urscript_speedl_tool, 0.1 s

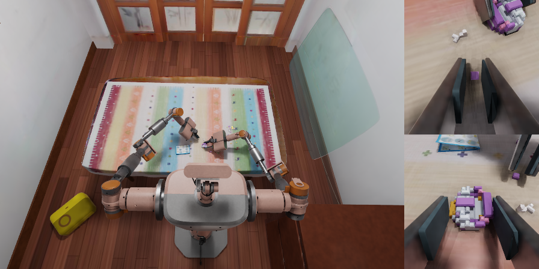R 50 1407 668, -82 57 -4, -4 0 100, 39. L -15 1404 728, 57 79 -24, -35 -3 -94, 13. Camera 1425, 1 88 47, 100 -2 0

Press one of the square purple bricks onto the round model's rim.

speedl(in_tool([0.000, 0.000, 0.000, 0.00, 0.00, 0.00]), a=5) # right
rq_move(149) # right
speedl(in_tool([0.000, 0.000, 0.000, 0.00, 0.00, 0.00]), a=5) # left
rq_move(209) # left
